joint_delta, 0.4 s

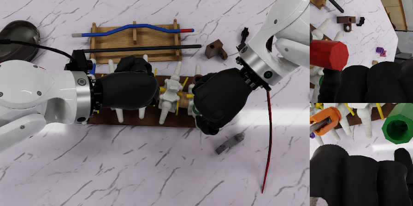R joints -16 -45 -11 -87 -120 -35 -64, 358 -105 118, 9 -2 -100, 46 -89 6, 43, tips -26 -113 211, -14 -166 206, -24 -125 103, -9 -127 94, 10 -120 89. L joints 51 -35 -21 -114 126 -19 18, 413 41 174, 65 -1 -76, -2 -100 -1, 27, tips -5 142 196, 0 169 189, -15 136 94, 0 135 82, 16 127 79. Camera 151 -2 700, 35 2 -93, 0 -100 -2

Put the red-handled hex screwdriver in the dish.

R500500500500500500500502t500500500i500501500 L610411473405439465072504t500500500i500500500
